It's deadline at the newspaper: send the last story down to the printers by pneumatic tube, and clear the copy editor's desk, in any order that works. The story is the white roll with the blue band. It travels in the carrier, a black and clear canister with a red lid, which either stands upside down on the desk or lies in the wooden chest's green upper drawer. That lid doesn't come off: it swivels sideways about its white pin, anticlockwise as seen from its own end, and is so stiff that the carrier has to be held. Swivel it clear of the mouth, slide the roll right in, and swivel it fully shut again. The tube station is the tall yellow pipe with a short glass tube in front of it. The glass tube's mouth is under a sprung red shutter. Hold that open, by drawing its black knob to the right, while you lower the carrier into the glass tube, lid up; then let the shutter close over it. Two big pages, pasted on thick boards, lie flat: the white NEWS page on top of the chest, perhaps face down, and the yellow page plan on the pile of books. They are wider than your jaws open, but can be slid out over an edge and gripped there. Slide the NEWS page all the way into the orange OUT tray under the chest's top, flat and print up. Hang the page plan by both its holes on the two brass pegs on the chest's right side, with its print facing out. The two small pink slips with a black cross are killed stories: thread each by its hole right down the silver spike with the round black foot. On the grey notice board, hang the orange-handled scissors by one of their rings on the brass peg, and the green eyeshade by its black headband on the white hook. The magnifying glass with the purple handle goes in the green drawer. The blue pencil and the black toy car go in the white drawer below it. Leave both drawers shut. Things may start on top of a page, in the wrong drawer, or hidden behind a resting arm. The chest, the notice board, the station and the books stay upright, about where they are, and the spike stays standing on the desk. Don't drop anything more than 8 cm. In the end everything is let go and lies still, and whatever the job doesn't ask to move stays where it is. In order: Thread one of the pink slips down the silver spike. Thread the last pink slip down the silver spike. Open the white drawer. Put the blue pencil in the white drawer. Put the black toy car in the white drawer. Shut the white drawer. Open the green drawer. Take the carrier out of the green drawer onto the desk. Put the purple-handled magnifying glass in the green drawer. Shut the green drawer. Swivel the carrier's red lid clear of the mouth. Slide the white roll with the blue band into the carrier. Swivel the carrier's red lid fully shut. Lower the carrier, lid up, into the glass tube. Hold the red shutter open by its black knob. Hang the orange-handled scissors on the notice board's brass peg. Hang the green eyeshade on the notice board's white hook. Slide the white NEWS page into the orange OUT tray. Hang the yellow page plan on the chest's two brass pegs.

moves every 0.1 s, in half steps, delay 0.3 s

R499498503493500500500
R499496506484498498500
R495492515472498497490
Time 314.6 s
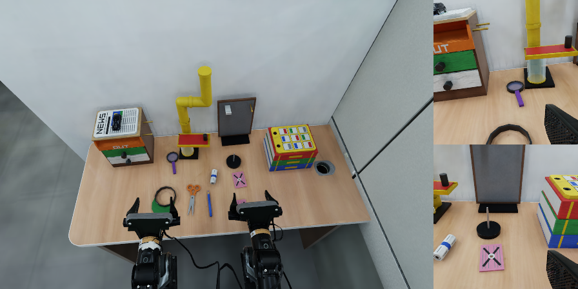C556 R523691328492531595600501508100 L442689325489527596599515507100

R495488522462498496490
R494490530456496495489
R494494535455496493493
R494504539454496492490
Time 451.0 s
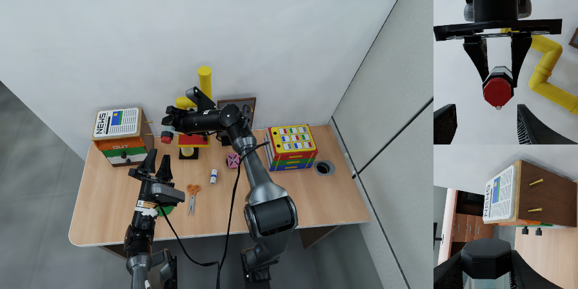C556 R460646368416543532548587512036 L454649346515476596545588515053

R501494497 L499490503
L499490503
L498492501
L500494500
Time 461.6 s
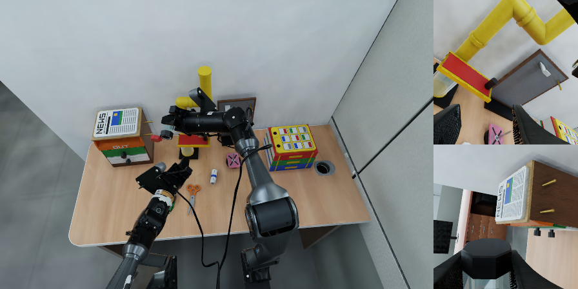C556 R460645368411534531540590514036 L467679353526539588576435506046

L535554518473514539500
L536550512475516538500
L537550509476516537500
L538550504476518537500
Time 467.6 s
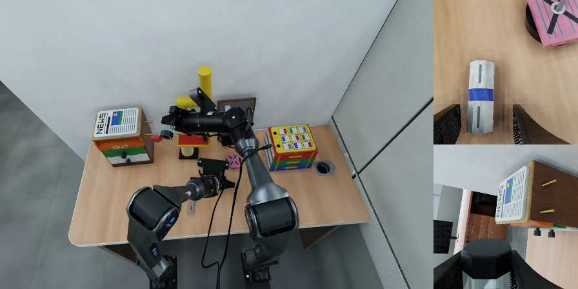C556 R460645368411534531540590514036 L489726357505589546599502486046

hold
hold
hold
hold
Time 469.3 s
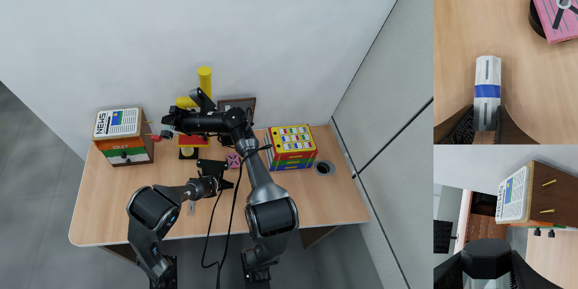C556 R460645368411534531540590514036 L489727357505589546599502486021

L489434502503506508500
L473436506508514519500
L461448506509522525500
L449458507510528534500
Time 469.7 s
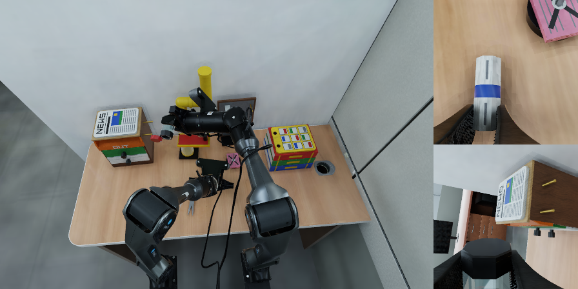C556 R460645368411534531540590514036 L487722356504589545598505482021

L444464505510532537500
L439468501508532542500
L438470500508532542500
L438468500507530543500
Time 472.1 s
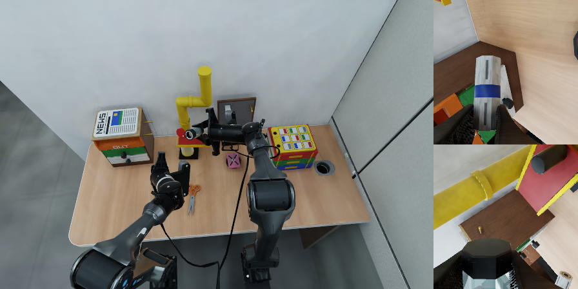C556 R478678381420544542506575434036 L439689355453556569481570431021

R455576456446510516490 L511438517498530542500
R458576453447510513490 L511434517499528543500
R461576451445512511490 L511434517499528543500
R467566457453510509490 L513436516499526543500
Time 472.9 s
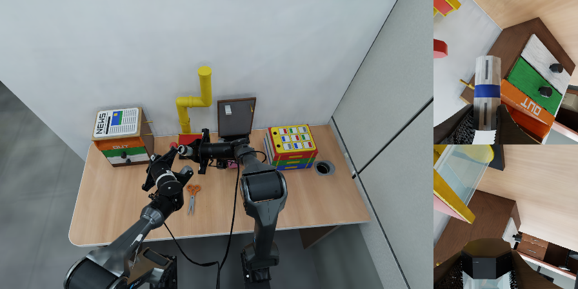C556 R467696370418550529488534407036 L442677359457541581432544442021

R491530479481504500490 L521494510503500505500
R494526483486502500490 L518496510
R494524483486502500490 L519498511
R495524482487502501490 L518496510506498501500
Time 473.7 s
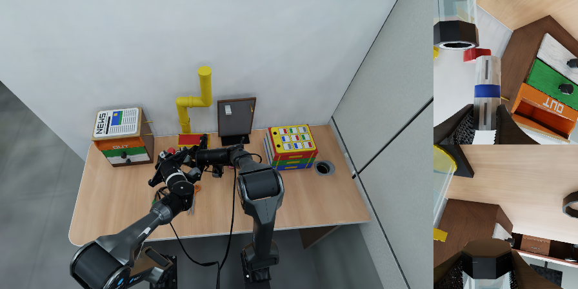C556 R465701367418552526483522404036 L449678361458538583426538445021

R494524480486500500490 L510490505
R496520483490500499490 L506486506
R497518485490500499490 L502484503
R497516485492500498490 L500484504
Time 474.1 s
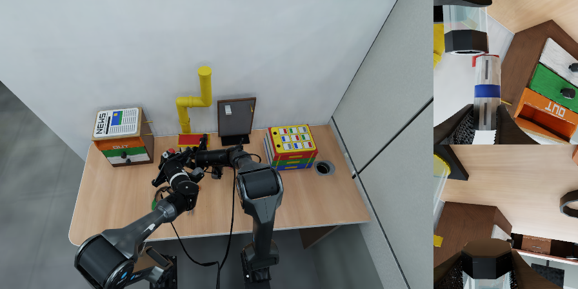C556 R464702366418552525483519403036 L451680362457537582426538444021

R499516487492500498490 L500484504
R499516487493500500490 L502484503
R500514488493500500490 L501488502
R500510493 L501492502
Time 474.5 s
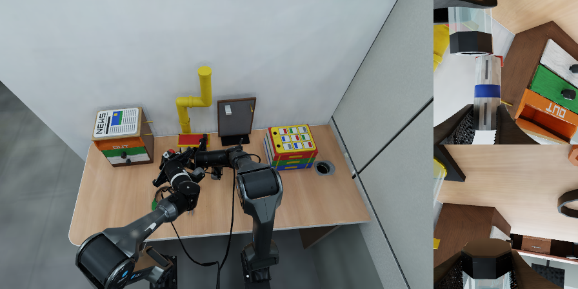C556 R464702365419553524482517403036 L451679362457537582426538444021

R498504497
hold
hold
hold
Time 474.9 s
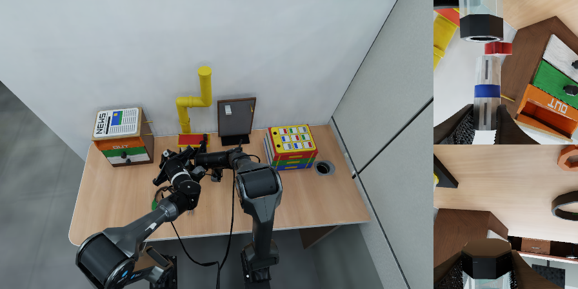C556 R464704364419553523482515403036 L452678363456535583427539445021

hold
L501504502
L502506503499502498500
L506512506
L507516507501502497500
L507516507
L508518505
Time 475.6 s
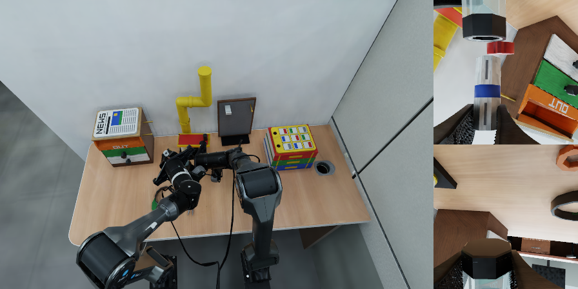C556 R464704364419554523482514403036 L452678363456535583426539445021

L506520501
L506522498
L508522497
L507520496
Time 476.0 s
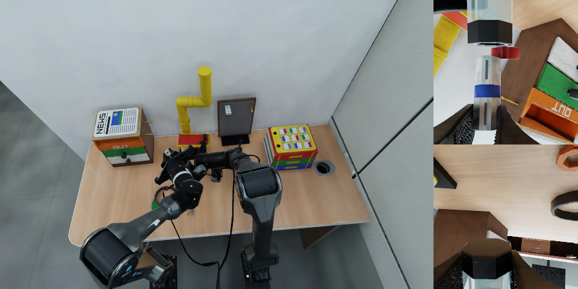C556 R464704364419554523482514403036 L453679364457534583427541445021

L504518495
L501514494
L498512494
L498512494
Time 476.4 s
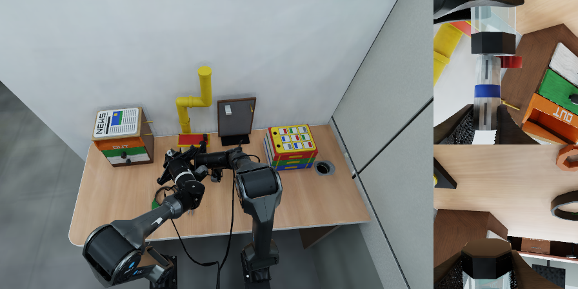C556 R464704364419554523482514403036 L454681365458535584427541446021

L498512494
L498510494
L497510495
L498508497
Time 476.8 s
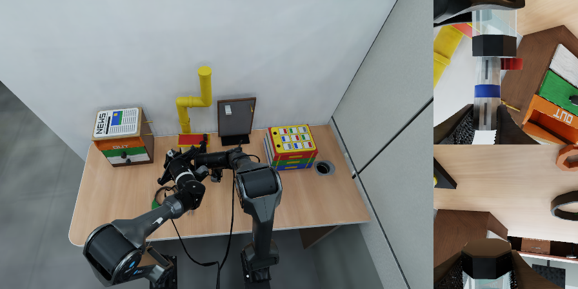C556 R464704364419554523482514403036 L454681364458535584427541446021

L499506498
hold
hold
hold
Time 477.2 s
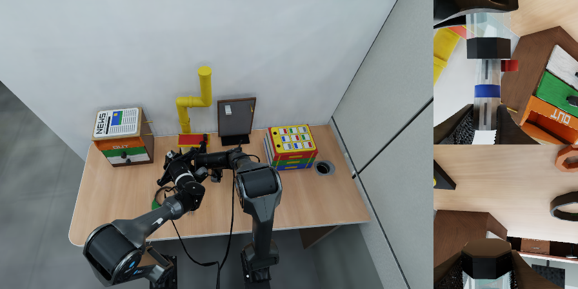C556 R464704364419554522482514403036 L454682364457535583426540445021

hold
hold
hold
L502498499
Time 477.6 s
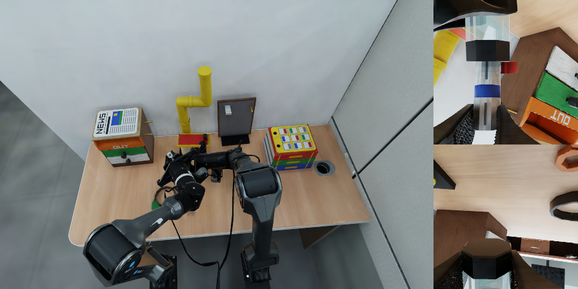C556 R464704364419554522482514403036 L454682364458535583426540446021

L502500496
L505502497501500497500
L505504497498502497500
L504508500492506491500
L505512504485510488500
L504514507483512485500
L505510508482512483500
L504508509482512483500
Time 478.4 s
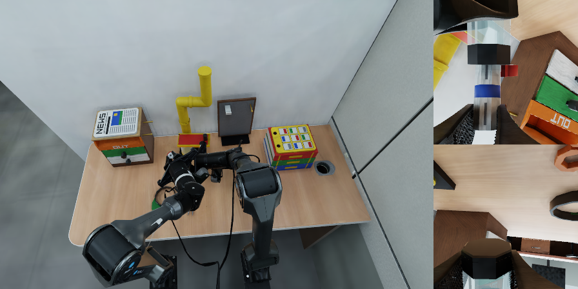C556 R464704364419554522482514403036 L454684364460540583426540446021

L505506511483512485500
L508506512486512485500
L508506512487510487500
L508504509492506488500
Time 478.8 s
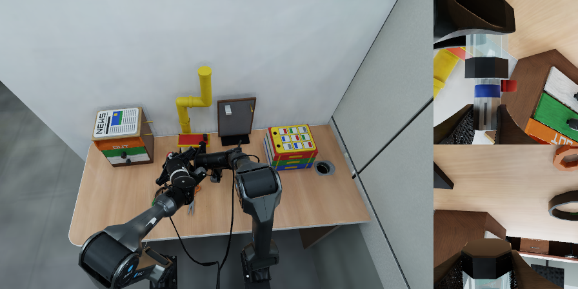C556 R463704364419554522483514402036 L455688365470553579426540446021

L510504508497504492500
L512506507
L509504506
L506504506
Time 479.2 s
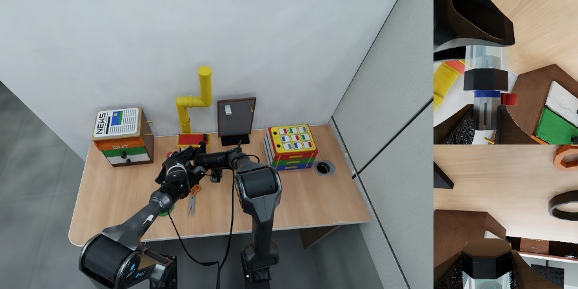C556 R463704364419554522483514402036 L455690366475558577427541446021

L508506505
L507506503
L506504501
L506502501
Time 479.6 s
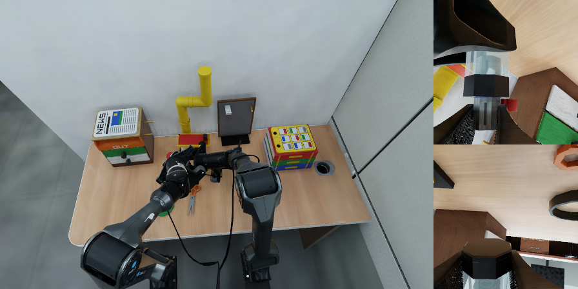C556 R463704364419554522482514403036 L456690367475558577427542445021

L506502501
L506500501
L506500501
L504500500
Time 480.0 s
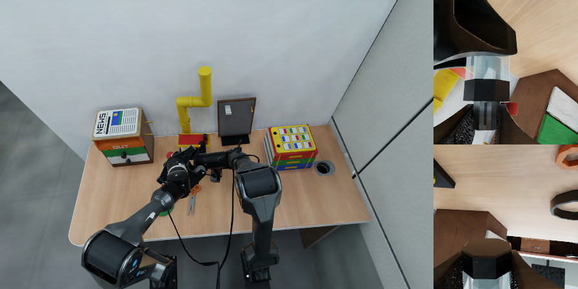C556 R463704364419554522482514403036 L456691367475558577427541445021

hold
hold
L503500501500502500514
L502500499500502500514
L500500500500500500508
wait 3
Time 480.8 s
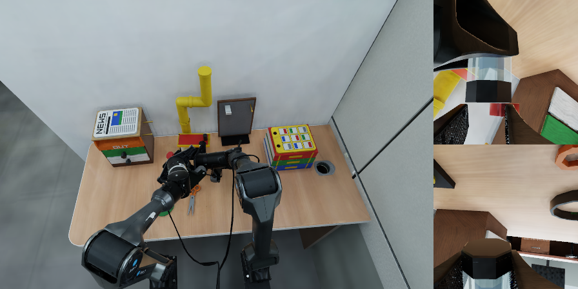C556 R463704364419554522482514403036 L456691367475558578427541446034

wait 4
L498490494
L496482491
L493466485
L489452483502500496500
R513500499508498497490 L495458496507502486500
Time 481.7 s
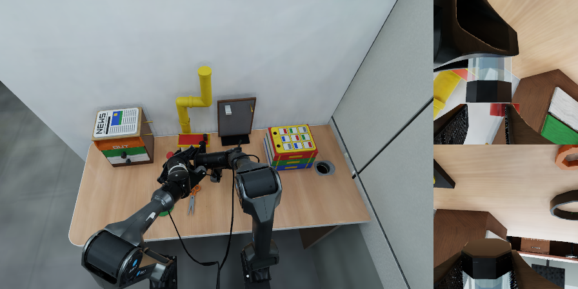C556 R463704364418553522483514403036 L457691366476559577427541446034

R526500495513498494490 L500472512511502476500
R548500493526496488490 L510492522513504465505
R564500492535496484490 L522504526515508457505
R576500492540494481490 L525512520511508455505
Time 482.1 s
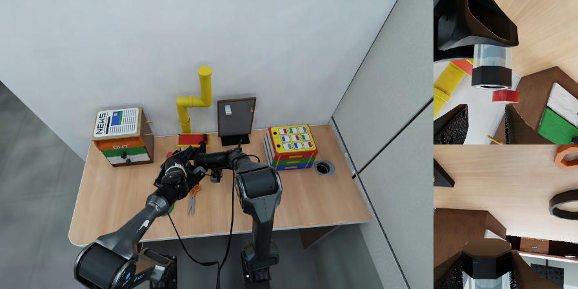C556 R464704363419553523484516403036 L456686365480559578428546447034

R580502491542494480490 L526514514508508454500
R581502493544496479490 L526518507504510455500
R580502491544494479490 L527520501501510454500
R579500489544494479490 L529520493497510454505
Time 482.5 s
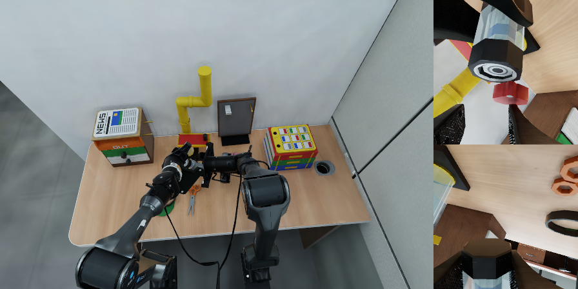C556 R476703361422554532489539409036 L461688368500556583442568454040

R577498490545494481490 L528518489496508453505
R563498490537494483490 L530516483493508452505
R549498492530494488490 L529516479491508453500
R542498494524496489490 L529514474487510454500
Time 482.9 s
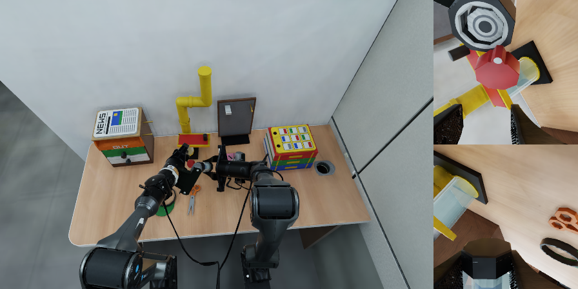C556 R489703359427553543497560420036 L466691367519555581459580456045

R539498494522496490490 L529512472487510454500
R533500495517496494490 L529508467484508453500
R526502495515496493490 L529506464482508454500
R520502494513496494490 L528502463481508455500
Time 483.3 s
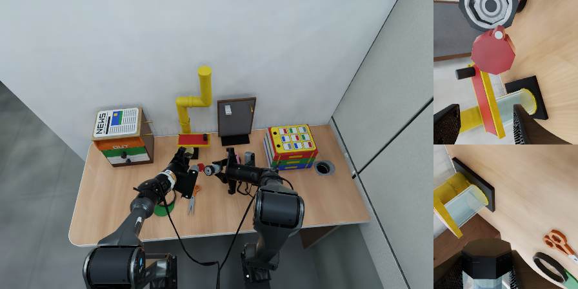C556 R495702358429551548502570429036 L470693363535553577475585453047

R517502494510498493490 L525500462482508457500
R514502496507498496490 L518500472487506468500
R509502496 L514498477488504474500
R505504497 L510498479489502479500
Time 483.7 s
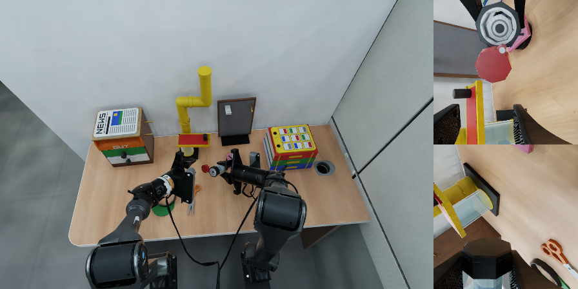C556 R499702357429549551505575434036 L475694357551549570494584446047

R503504498 L509498480489502479500
R503504498 L507498481490502480500
R503504498 L505498485492502484500
R502504499 L506498487492502484500
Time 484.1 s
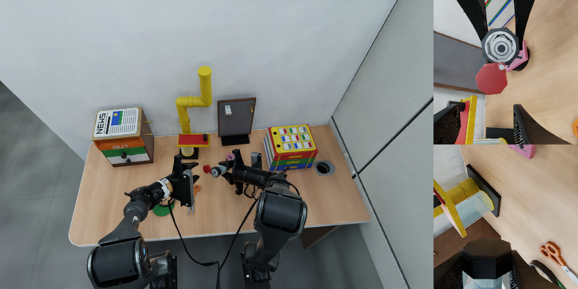C556 R500702357430549551505576435036 L477693354559547566503581441047

R499504498 L505498485492502484500
L505498485492502484500
L503498491493500490500
L501498494496500493500
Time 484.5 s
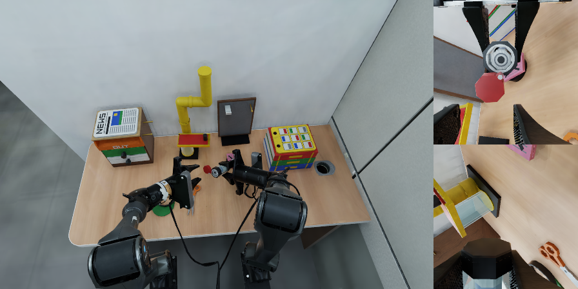C556 R500702357430549551506576435036 L478693351564544564508578438047

hold
hold
hold
hold
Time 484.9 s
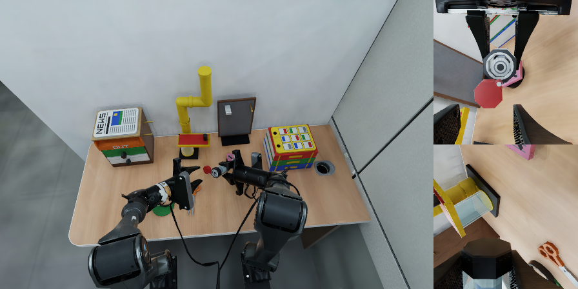C556 R500702357430549551506576435036 L479693350566543562510576436047

hold
hold
hold
hold
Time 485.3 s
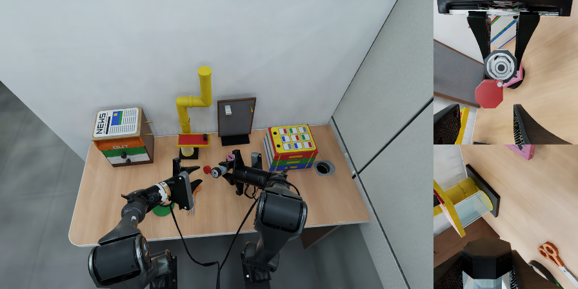C556 R500702357430549551506576435036 L479692350566542562511576436047

L506504506
L509506511499500498500
L517510520497498499500
L526510529497498499500
L525508531
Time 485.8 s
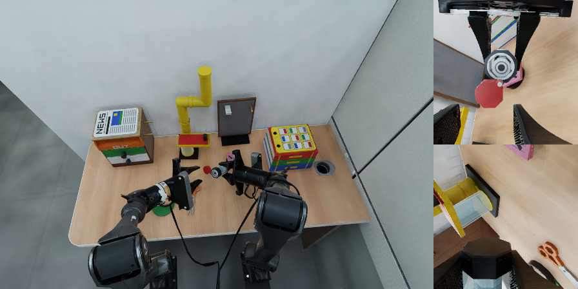C556 R500702357430549551506576435036 L479693350566542561512575435047

L519504533
L513500527
L510498522
L505496518506498501460
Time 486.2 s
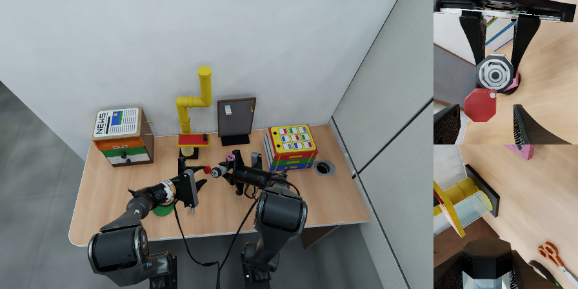C556 R500702357430549551506576435036 L484696353567544560513573432047

L501494516506498501460
L502496511504500502468
R501496502 L502498506502500503472
R501496502 L502498506502500503472
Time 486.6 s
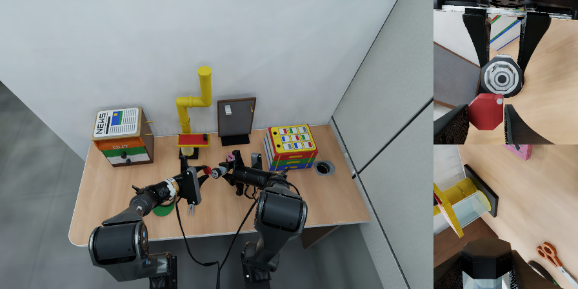C556 R500703357430550551507576435036 L485696355567543561514573433029

R499496503 L502498506502500503472
R498496501 L502498506508504509490
R498496501497498499490 L502496506513508513490
R500496500496496498490 L500496504520512520490
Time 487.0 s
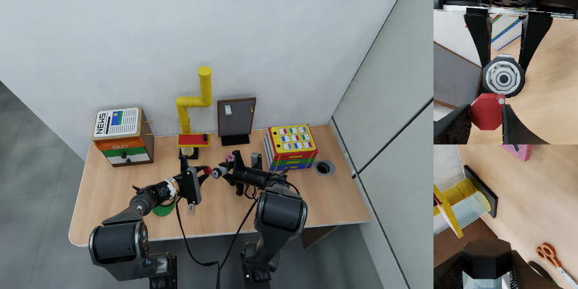C556 R500703357430550551507576435036 L485696355567543561513574434029

R500498500494496494490 L500496504524516525490
R498500497492494495490 L501496502527520530490
R498498497491494494490 L500496500528520532490
R498498497493494493490 L500496500530520531490
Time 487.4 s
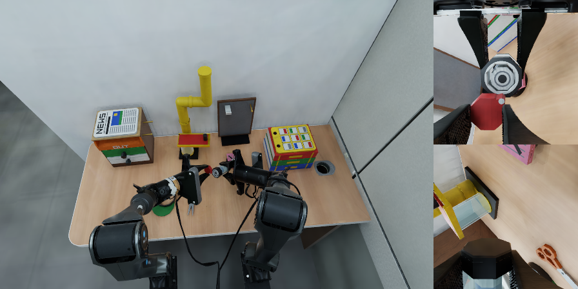C556 R501703357430552550509575434036 L486695355567543560502580440029

R497498495493494493490 L499496498530520531490
R498496497494494494490 L501494497530520531490
R496496498494494494490 L502494499531520533490
R496496498496494493490 L502494499531520533490
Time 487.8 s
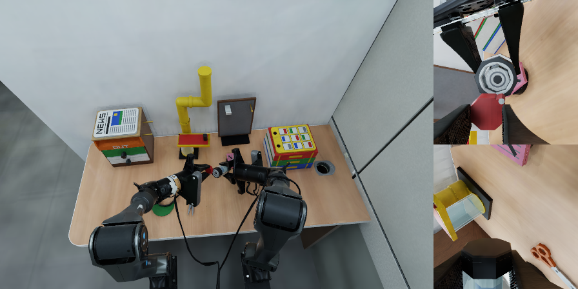C556 R501703357431557545513571431036 L487695355567545559483587454029

R498496497496494493490 L501496497531520533490
R498496497493494493490 L501496497530520531490
R498496497493494493490 L501496497530520531490
R496496498495494492490 L501496497530520531490
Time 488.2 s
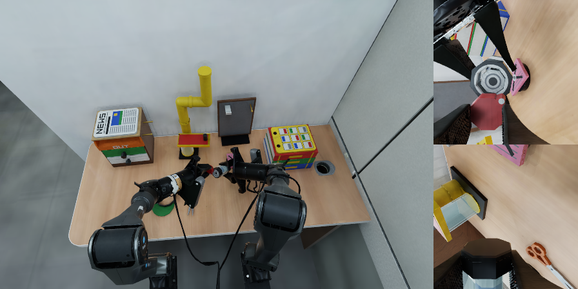C556 R501703357432560541517568429036 L488694355567546558465589470029

R496496498496494493490 L501496497529520534490
R499496498496494493490 L501498497529520534490
R499496498496492493490 L502498496529520534490
R499496498495492492490 L502498496530520531490
